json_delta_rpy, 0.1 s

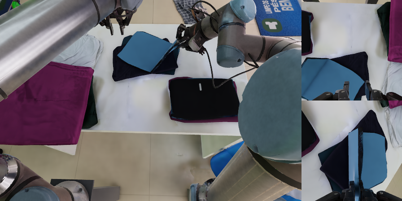R 622 -95 134, 29 51 -81, 43 68 59, 9. L 574 141 259, 0 0 -100, -3 100 0, 31. Camera 76 -3 749, 41 3 -91, 3 -100 -2

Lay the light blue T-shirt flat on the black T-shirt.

{"right": {"grip": 0.00}, "left": {"position": {"x": 9.5, "y": 0.1, "z": -11.5}, "rotation": {"roll": 0.2, "pitch": -0.2, "yaw": -2.1}}}
